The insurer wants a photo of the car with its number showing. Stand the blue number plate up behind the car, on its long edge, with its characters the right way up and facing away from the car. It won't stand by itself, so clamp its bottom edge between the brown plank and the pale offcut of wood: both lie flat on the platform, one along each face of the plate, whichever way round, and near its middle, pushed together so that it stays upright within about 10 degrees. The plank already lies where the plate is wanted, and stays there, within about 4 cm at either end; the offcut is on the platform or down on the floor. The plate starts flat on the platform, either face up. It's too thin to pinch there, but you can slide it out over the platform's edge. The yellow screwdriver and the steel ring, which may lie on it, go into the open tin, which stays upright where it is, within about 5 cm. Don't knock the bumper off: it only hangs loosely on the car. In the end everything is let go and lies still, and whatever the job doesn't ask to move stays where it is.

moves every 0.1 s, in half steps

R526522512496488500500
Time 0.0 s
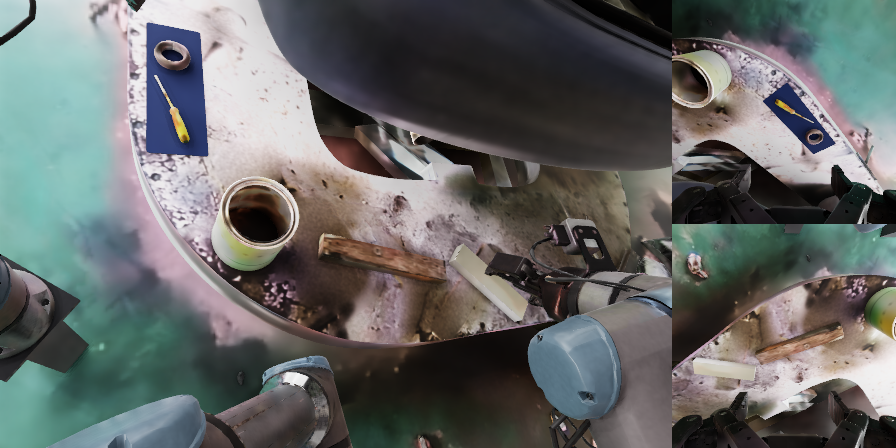C556 R623608293518589542410498544088 L462600374526586544412503548087

R551544522492476497500
R587576538487460495500
R613600550481448493500
R633618558479440493500
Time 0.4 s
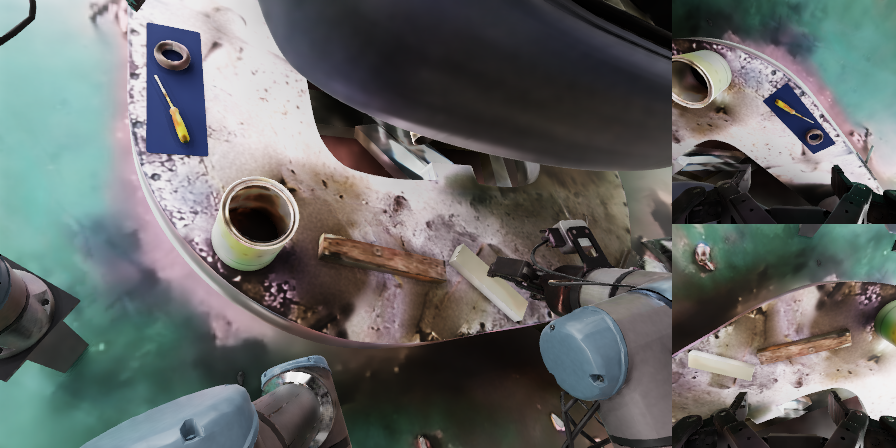C556 R632615297514591540405501531088 L462600374526586544412503548087

R644628564477434493500
R650630567476432492500
R653632568474430493500
R653634568474430493500
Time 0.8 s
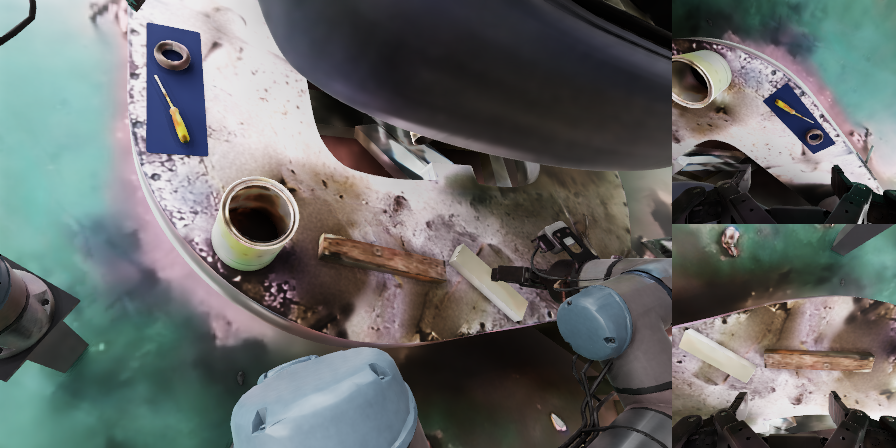C556 R650631305506594533400506503088 L462600374526586544412503548087

R653634568474428493500
R653634568474428493500
R655634567476428492500
R655636567476430492500
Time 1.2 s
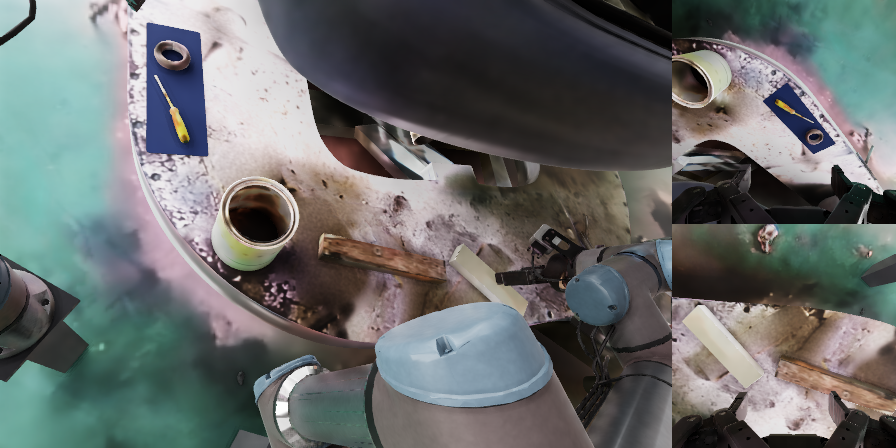C556 R668647313501597523404507473088 L462600374526586544412503548087

R656636569476430492500
R656636569474430493500
R656636569474430493500
R655636567474430493500
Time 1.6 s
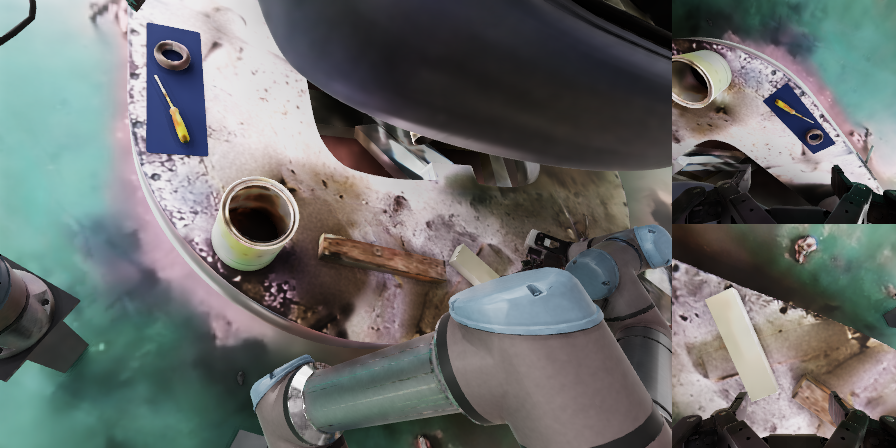C556 R687663321499599513416506445088 L462600374526586544412503548087

R655634567475430494500
R641622561477436493500
R626610554480442494500
R590580539485458496500
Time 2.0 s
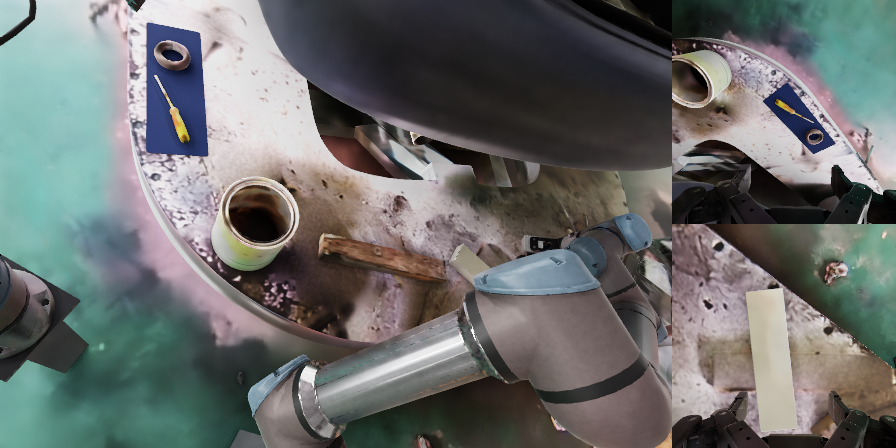C556 R704677328499600503434502425088 L462600374526586544412503548087

R557552526490472498500
R532530516496484500500
R515516508497492499500
R507508505
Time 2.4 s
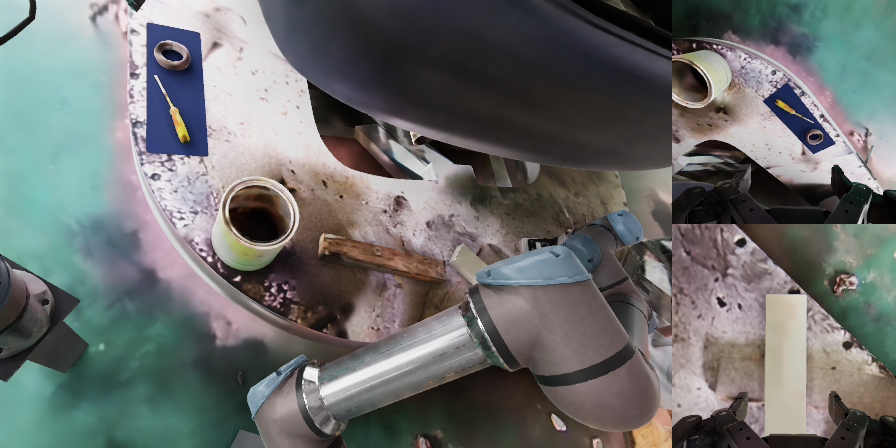C556 R710682330500600500441500419088 L462600374526586544412503548087

R504504503
hold
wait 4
R522518481
R544536463
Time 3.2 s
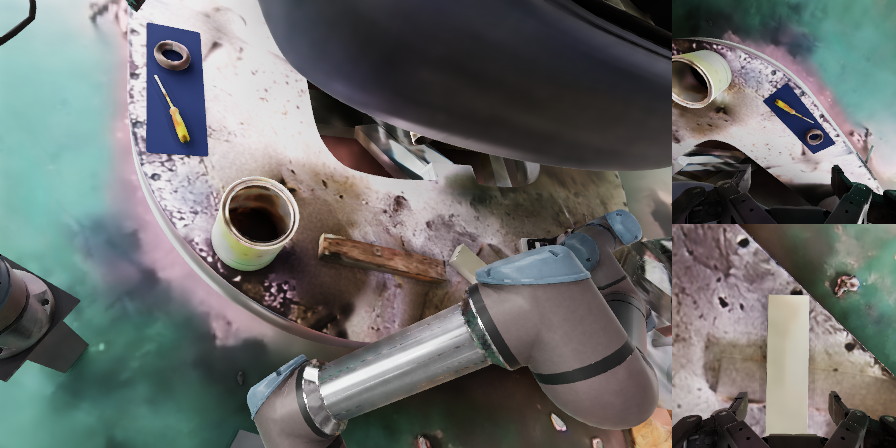C556 R711683331500600500442500419088 L462600374526586544412503548087

R555574453
R562604448
R546608462
R529606473
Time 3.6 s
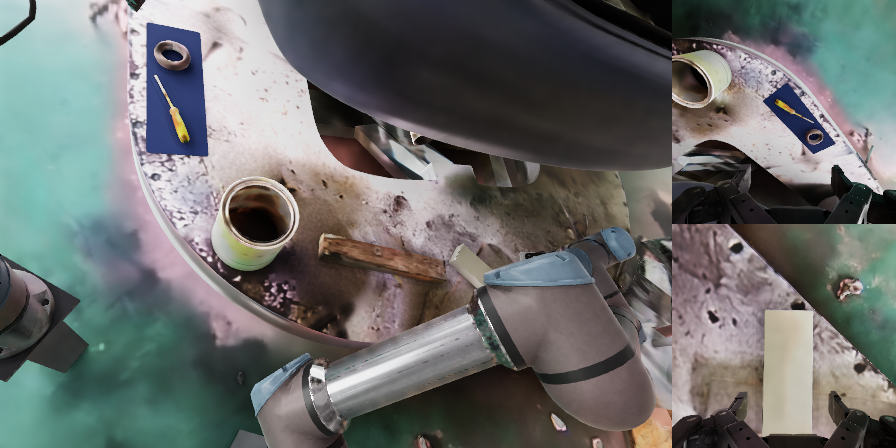C556 R717693325501600500442500419088 L462600374526586544412503548087

R516590483
R506576490
R504566494
R500560496
